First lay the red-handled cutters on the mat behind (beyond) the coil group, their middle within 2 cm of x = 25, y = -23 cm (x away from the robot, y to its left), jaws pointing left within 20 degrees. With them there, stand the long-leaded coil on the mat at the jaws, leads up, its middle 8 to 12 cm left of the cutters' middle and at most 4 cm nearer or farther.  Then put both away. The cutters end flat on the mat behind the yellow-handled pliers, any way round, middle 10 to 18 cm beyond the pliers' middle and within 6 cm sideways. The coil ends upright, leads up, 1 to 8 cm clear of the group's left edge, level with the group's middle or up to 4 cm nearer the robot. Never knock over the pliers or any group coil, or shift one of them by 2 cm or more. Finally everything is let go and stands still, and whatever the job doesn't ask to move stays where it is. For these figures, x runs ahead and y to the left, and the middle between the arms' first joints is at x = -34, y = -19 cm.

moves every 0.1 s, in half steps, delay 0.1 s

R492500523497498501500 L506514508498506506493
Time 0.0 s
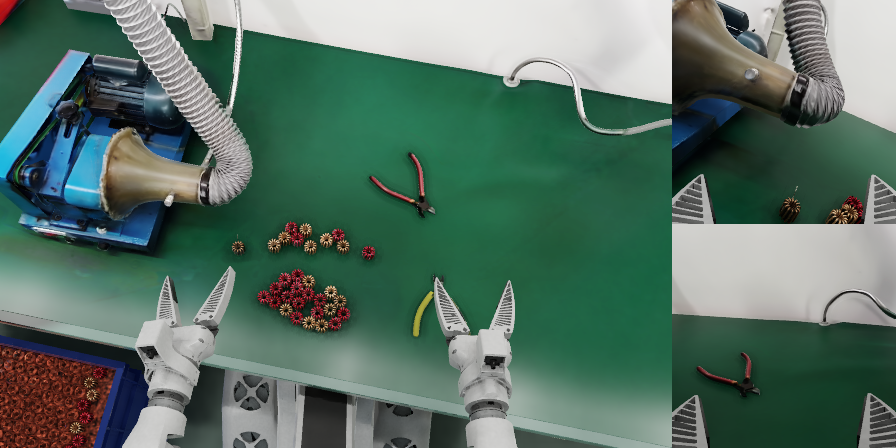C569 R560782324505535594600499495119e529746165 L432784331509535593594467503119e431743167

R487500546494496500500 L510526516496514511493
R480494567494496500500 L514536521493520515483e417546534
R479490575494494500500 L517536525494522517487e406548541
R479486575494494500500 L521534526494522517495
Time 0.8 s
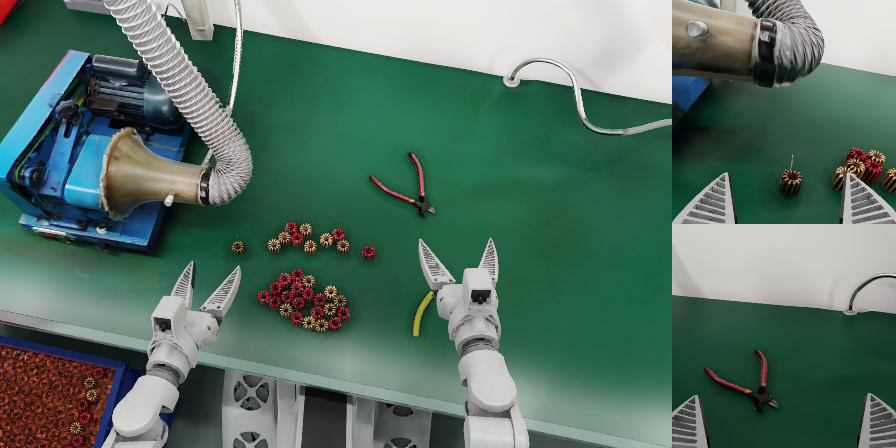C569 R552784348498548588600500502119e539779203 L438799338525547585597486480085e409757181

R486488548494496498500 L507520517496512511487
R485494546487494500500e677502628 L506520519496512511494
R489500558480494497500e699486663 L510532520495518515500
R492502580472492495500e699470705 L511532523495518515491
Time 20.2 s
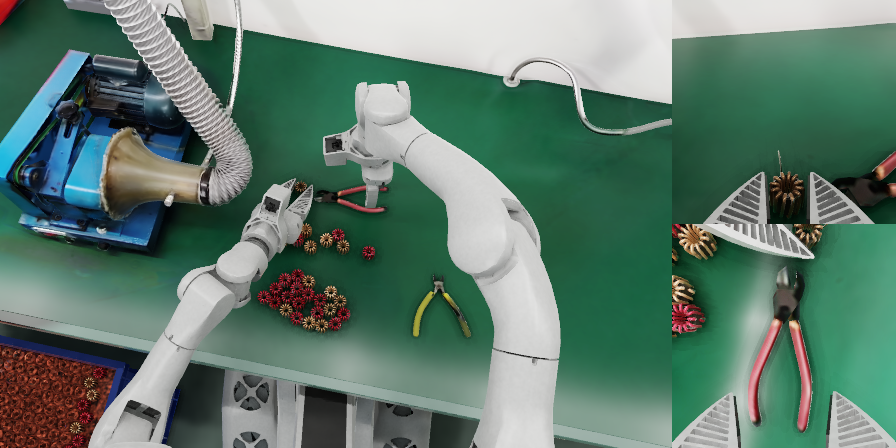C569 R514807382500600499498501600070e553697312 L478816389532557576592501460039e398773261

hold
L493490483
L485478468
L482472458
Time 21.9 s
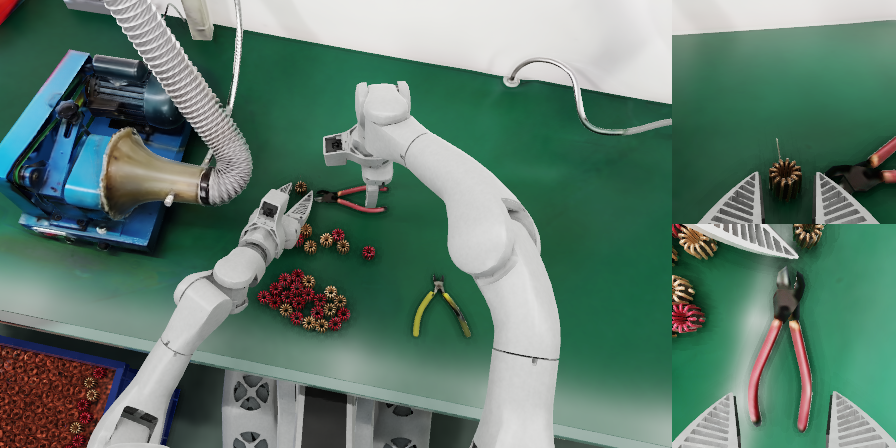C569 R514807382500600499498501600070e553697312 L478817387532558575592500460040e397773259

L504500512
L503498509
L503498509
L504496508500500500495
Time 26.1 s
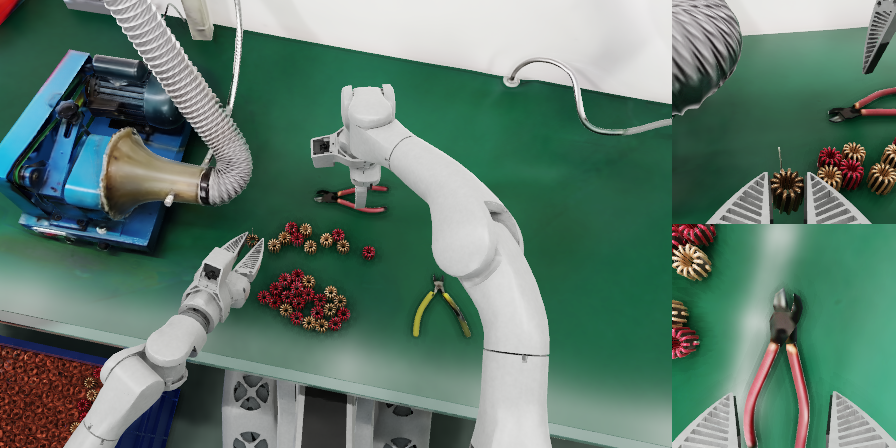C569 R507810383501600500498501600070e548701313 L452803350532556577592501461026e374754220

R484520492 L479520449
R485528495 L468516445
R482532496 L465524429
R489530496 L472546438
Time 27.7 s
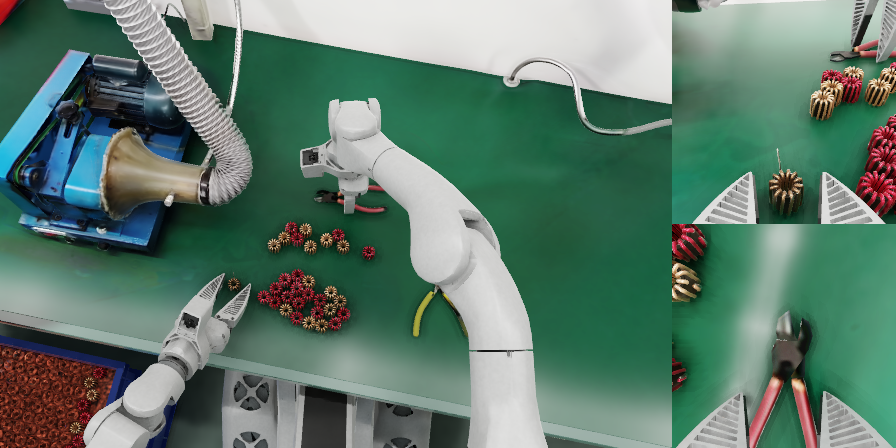C569 R504819382500600499498501600052e543707312 L444817335532557575592500461049e372741201

R501500498500500500490
R499500497500500500490
R498500499500500500490
R500500500500500500495
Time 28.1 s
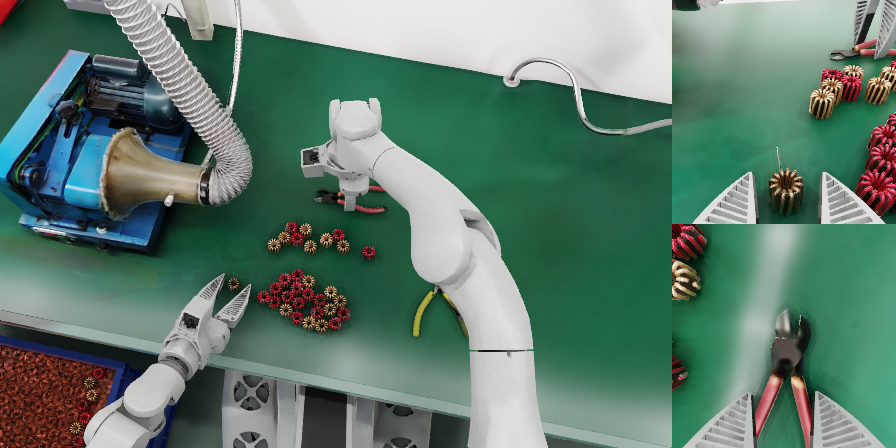C569 R504819382500600499498501600044e543707313 L444817335532557575592500461049e372741201

R500500500500500500495
R498488499500500500495 L494488485
R498476499500500500505 L488476473
R499458502 L486458460
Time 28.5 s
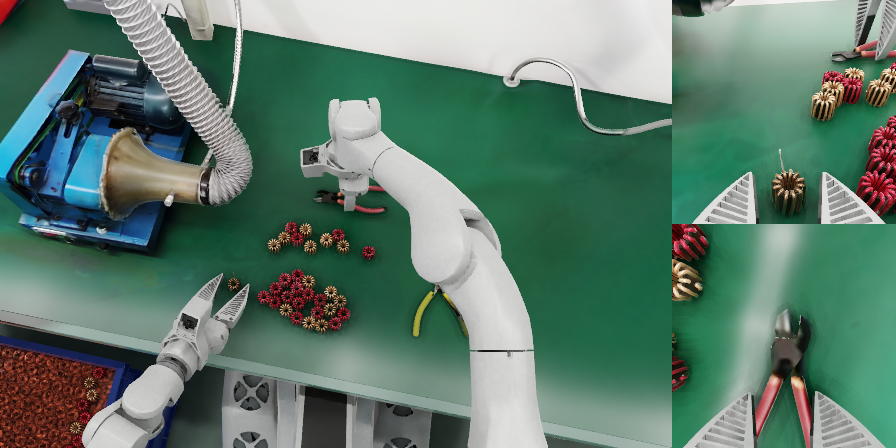C569 R504817382501600499498501600044e543705313 L442814333532557576592501461049e372737198

R499448504 L486444453
R499448504 L497454459
R499452504 L502468469
R499470502 L503482484
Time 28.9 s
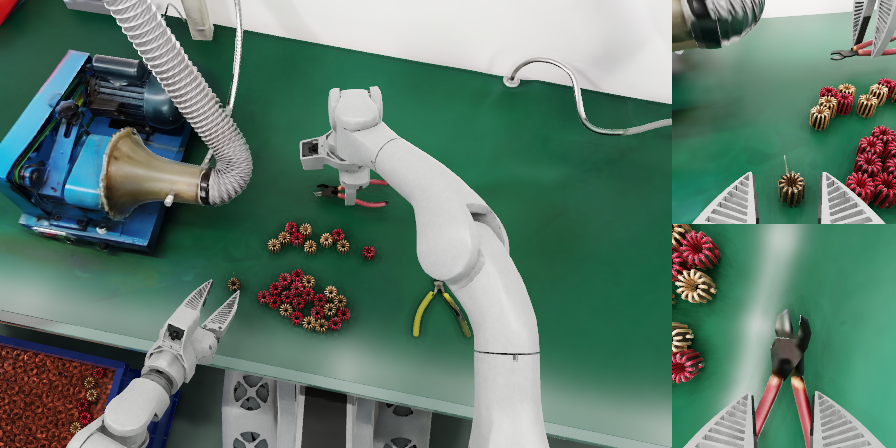C569 R504808382501600499498501600044e544700313 L440803327531557576592502461049e373730191

R499488502 L503498491
L504502495
L504502495
L501502496
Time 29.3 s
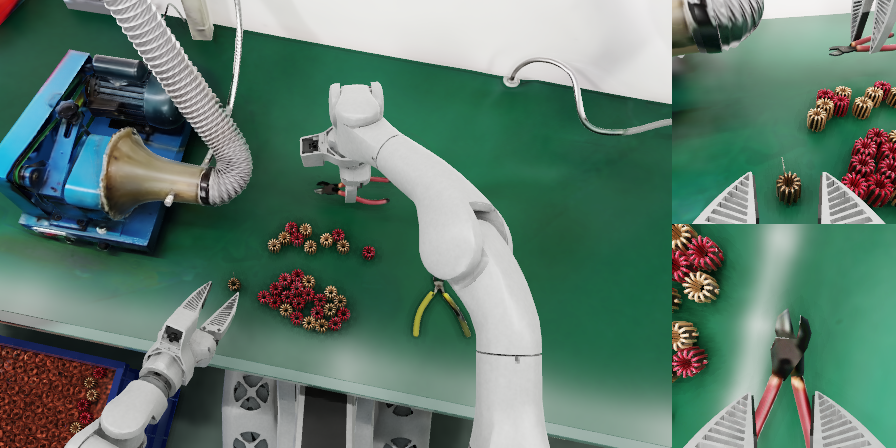C569 R504807382500600499498501600044e545698313 L440803327532557576592501461049e373728190

L501502496
hold
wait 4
R522500490
R542500480
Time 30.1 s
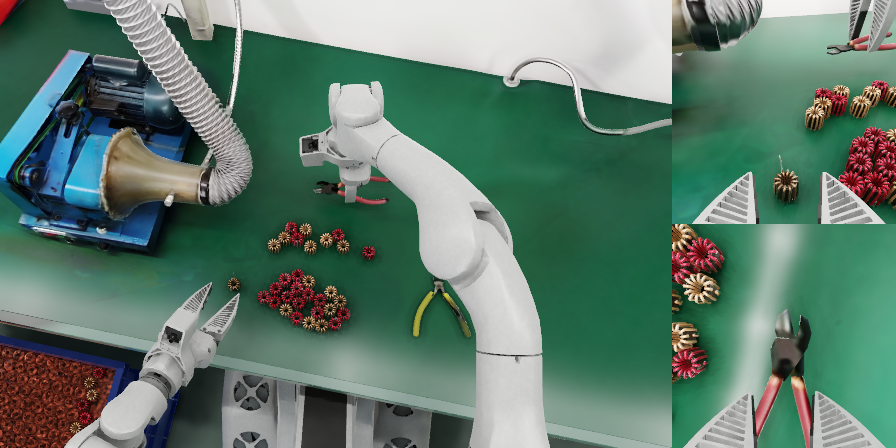C569 R505807381500600499498501600044e547697312 L440803326532557575592501461049e373728190

R563498477
R572498473
R572496473
R570496473
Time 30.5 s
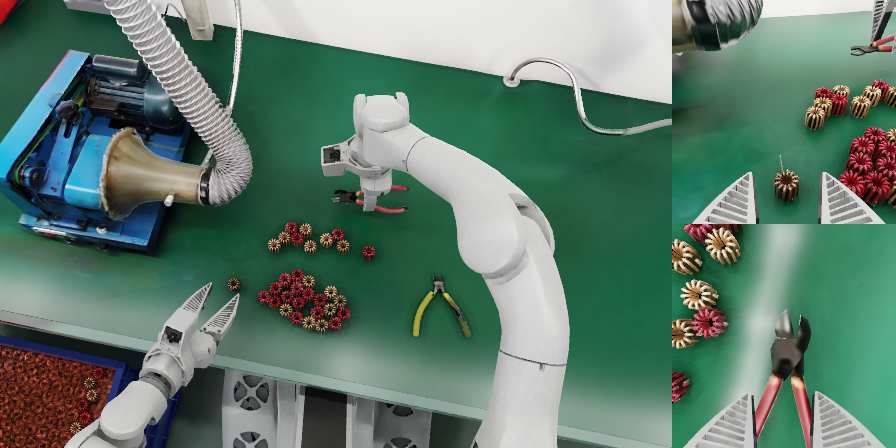C569 R517807375500600499498501600044e559690310 L440803326532557575592501461049e373728190

R571498471
R569498470e570486475
R570498473e568490472
R571500471
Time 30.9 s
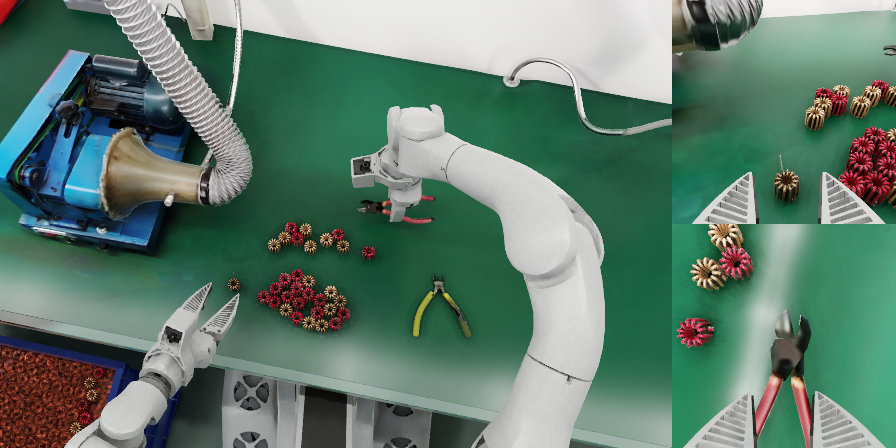C569 R530806369500600499498501600044e571685305 L440803326532557575592501461049e373728190

R572498473
R570498475
R570498475
R568500472
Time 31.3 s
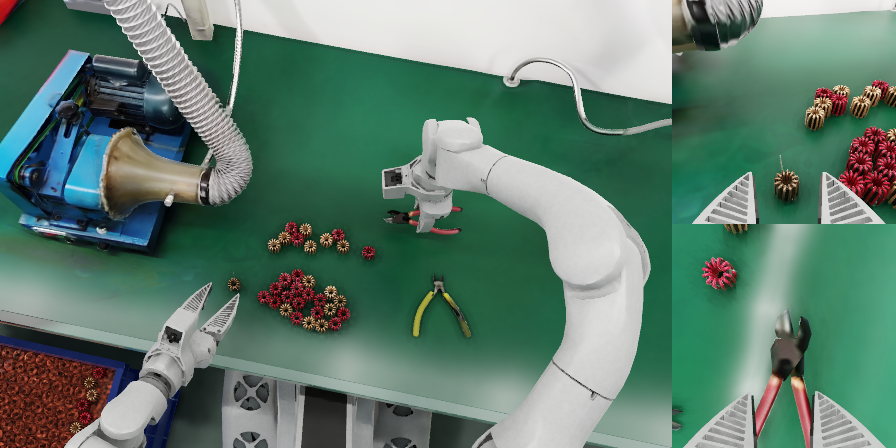C569 R544807363500600498498502600044e582683299 L440803326532557575592501461049e373728190

R561514476e551508466
R551524479e543518472
R541530478
R536528480
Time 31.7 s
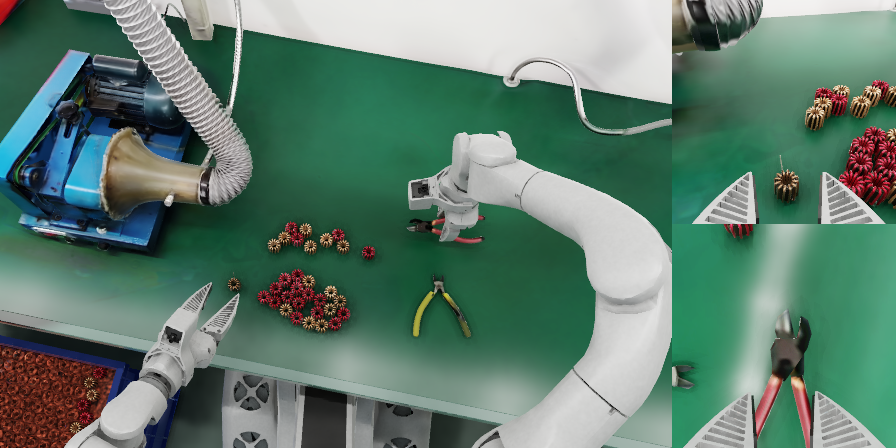C569 R555809359500600499499501600043e590683294 L440803326532557575592501461049e373728190

R521518488
R511522493
R508528496
R508528494
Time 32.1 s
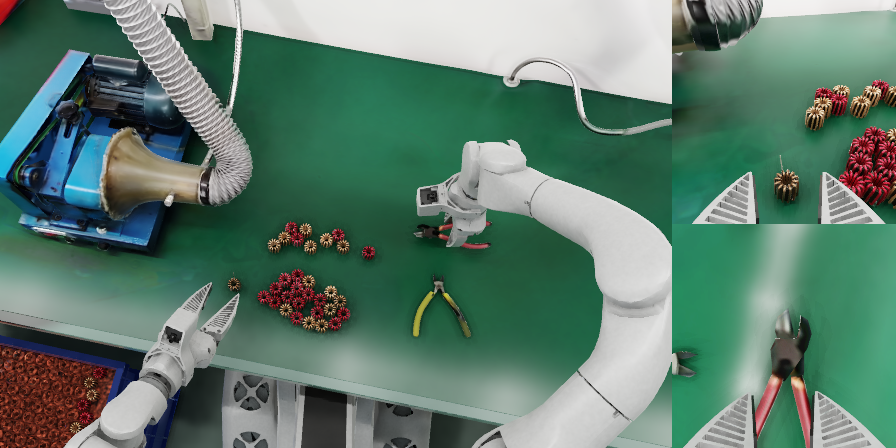C569 R557813358500600499499501600043e592685293 L440803326532557575592501461049e373728190

R508524494
R508522494
R508520496
R508520496
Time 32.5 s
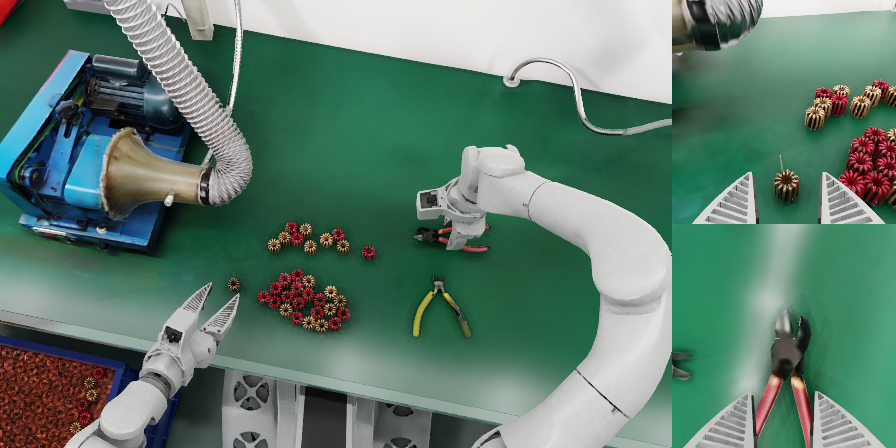C569 R557816358500600499499501600043e592687293 L440803326532557575592501461049e373728190

R506520496
R506518496
R506512496
R505508497
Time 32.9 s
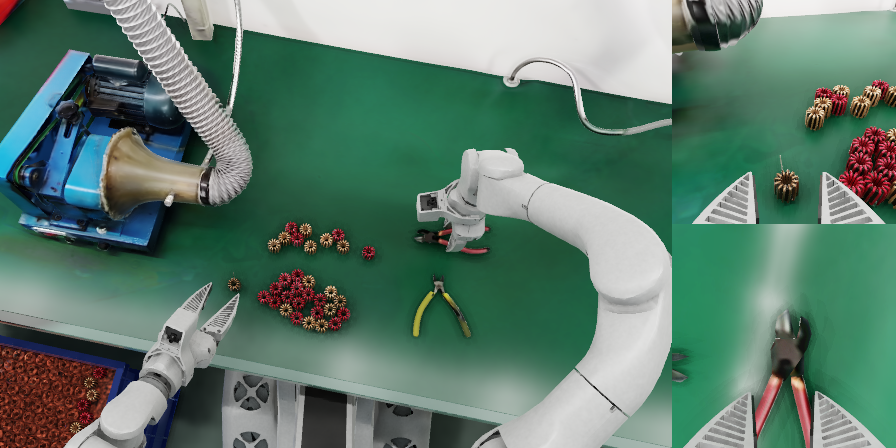C569 R557818358500600499499501600043e592688293 L440803326532557575592501461049e373728190

R505506497
R505506497
R505506497
R503506497
R503504499
hold
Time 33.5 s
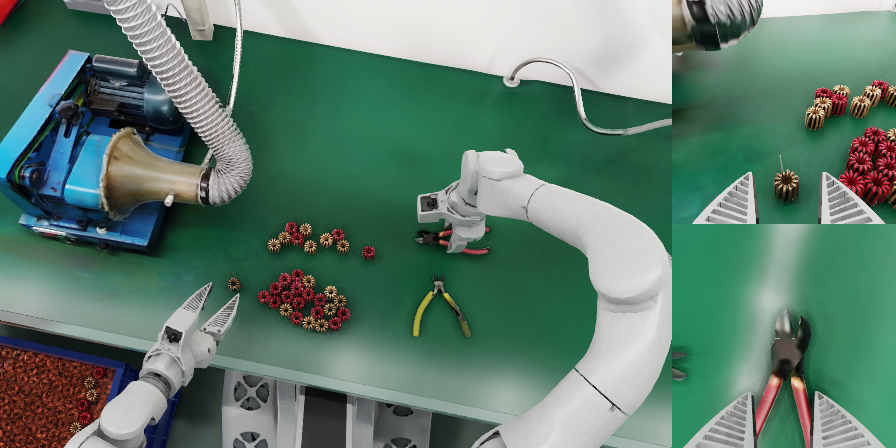C569 R558819357500600499498501600043e592688293 L440803326532557575592501461049e373728190

hold
hold
R500500500500500500526
R500500500500500500526
R500500500500500500516
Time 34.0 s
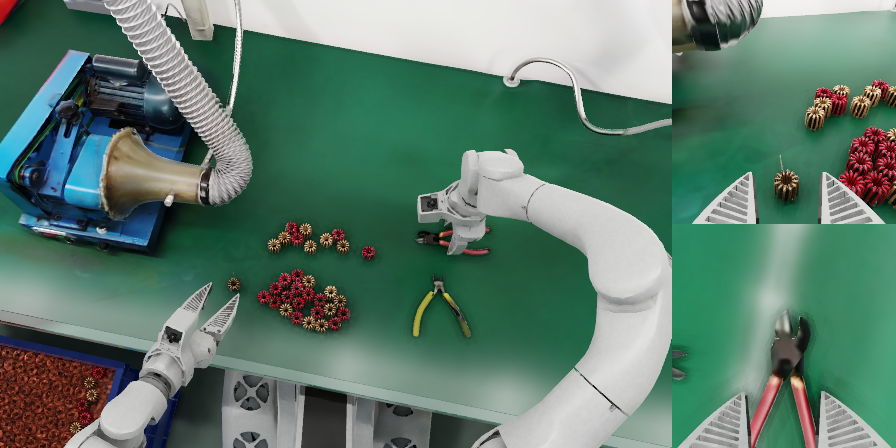C569 R558819357500600499498501600066e592688293 L440803326532557575592501461049e373728190

hold
R500480500
R500460500
R499434502
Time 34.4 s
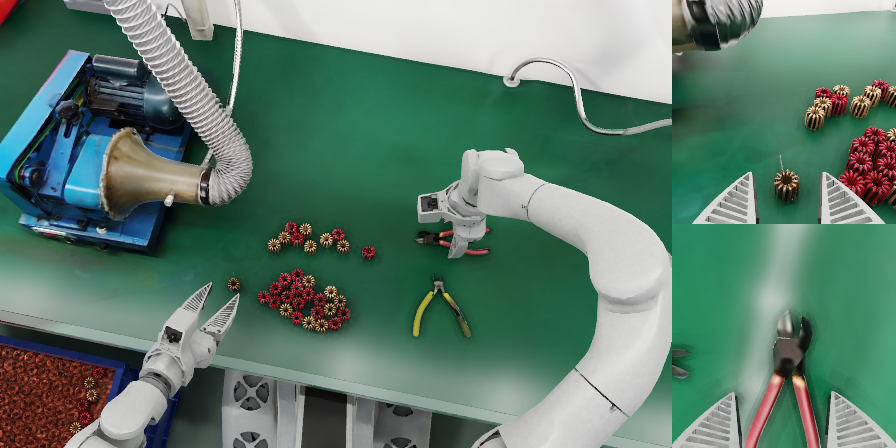C569 R558816357500600499498501600068e592686293 L440803326532557575592501461049e373728190

R501420503
R501428504
R501442504
R502468501e508494490
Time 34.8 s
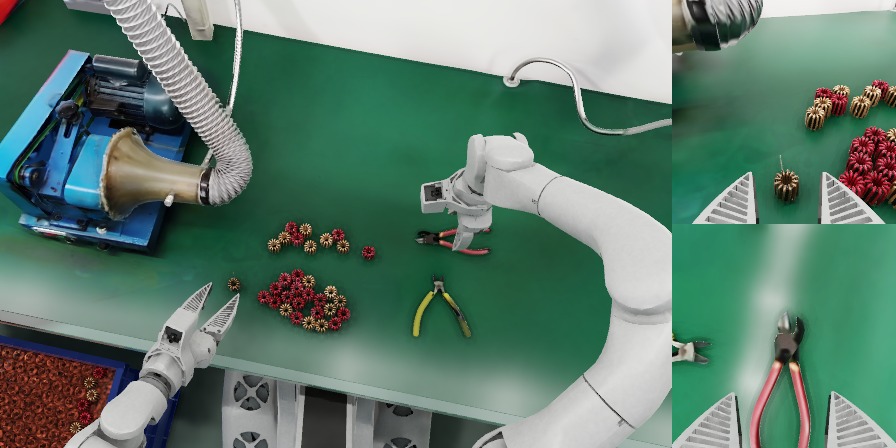C569 R558803357500600499497501600068e593681290 L440803326532557575592501461049e373728190

R500486500e508504494
R498496499
hold
hold
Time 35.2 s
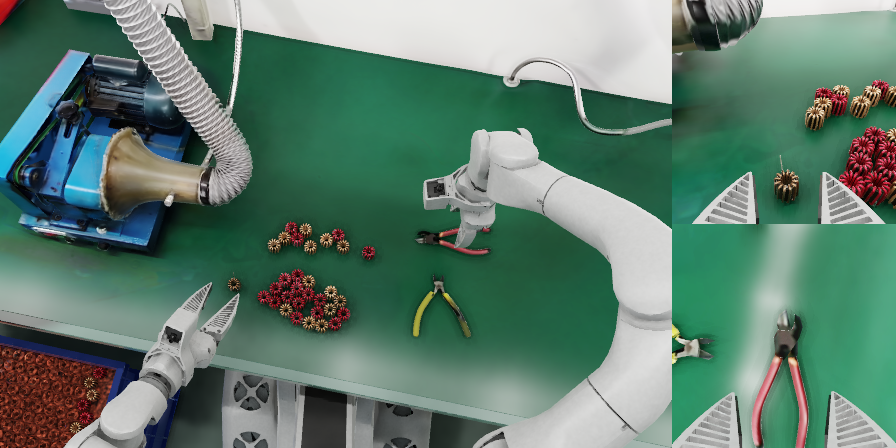C569 R558801357500600499498501600068e594680289 L440803326532557575592501461049e373728190

hold
hold
hold
hold
hold
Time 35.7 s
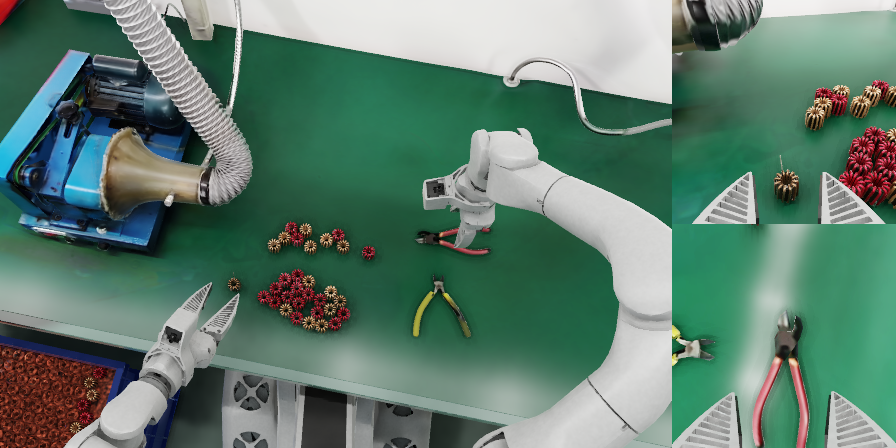C569 R558801357500600499498501600068e594680289 L440803326532557575592501461049e373728190

hold
hold
hold
hold
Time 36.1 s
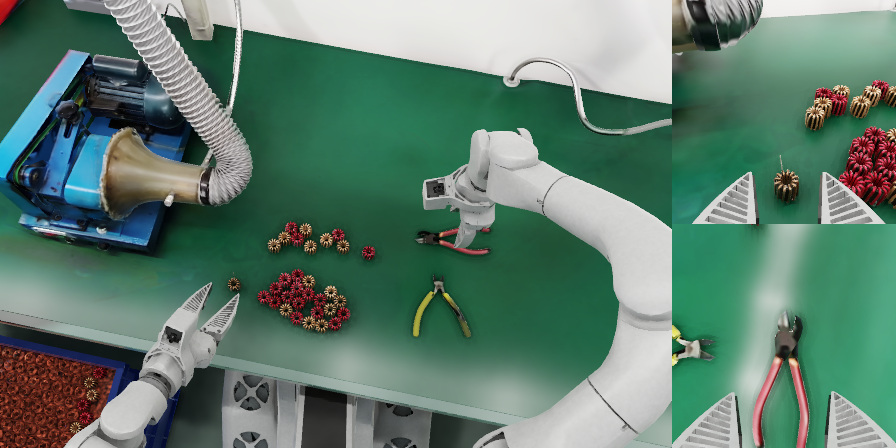C569 R558801357500600499498501600068e594680289 L440803326532557575592501461049e373728190

hold
hold
hold
hold
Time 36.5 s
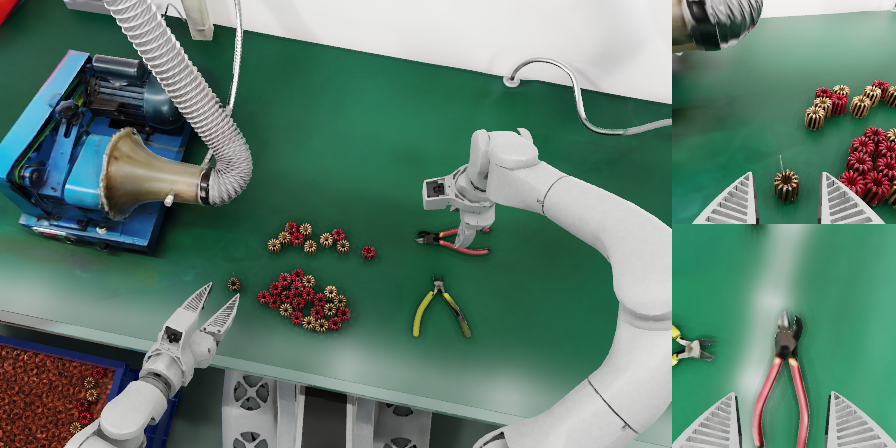C569 R558801357500600499498501600068e594680289 L440803326532557575592501461049e373728190

done
